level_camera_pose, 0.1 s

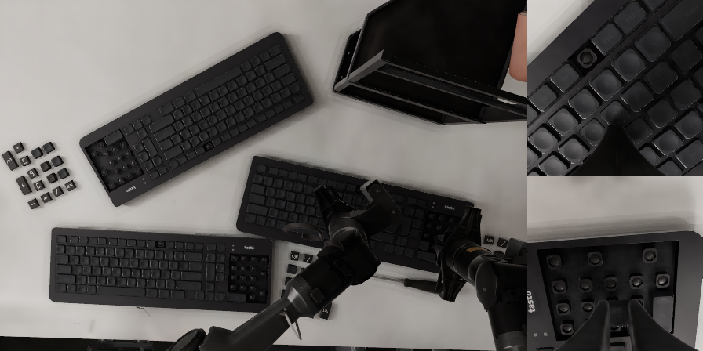R 318 831 -210, 0 100 -1, -23 -1 -97, 15. L 135 847 -159, 11 99 8, 58 0 -82, 0. Camera 872, -2 99 -10, 100 2 0
R580708198500600499477499403015 L534712210511599508558500418000

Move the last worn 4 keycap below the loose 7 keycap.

R593707190500600499479499402000 L531718208505600504558500418000
